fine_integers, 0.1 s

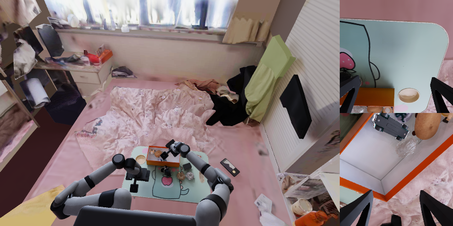R 561 -15 129, 34 12 -93, 64 70 33, 58. L 315 177 163, 3 1 -100, 0 100 1, 89. Camera -122 -30 1197, 71 4 -71, 7 -100 2
56143,-1518,12858,10619,26339,3564,5818,31492,17681,16276,-47,31163,109,8896

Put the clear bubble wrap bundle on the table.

58171,1963,12087,9134,26654,3933,5826,31392,17483,16276,-46,31162,111,8896
